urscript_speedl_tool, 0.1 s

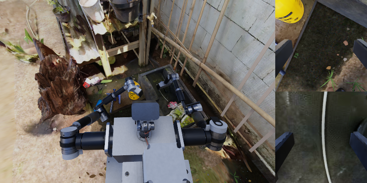R 266 1359 884, -10 98 18, 90 1 43, 55. L -9 1093 662, 18 96 20, 77 -1 -64, 60. Camera 1450, 0 85 53, 100 0 0

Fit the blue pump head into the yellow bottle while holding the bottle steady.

speedl(in_tool([-0.003, 0.004, -0.208, 0.00, 0.00, 0.00]), a=5) # right
rq_move(83) # right
speedl(in_tool([0.000, 0.000, 0.000, 0.00, 0.00, 0.00]), a=5) # left
rq_move(70) # left
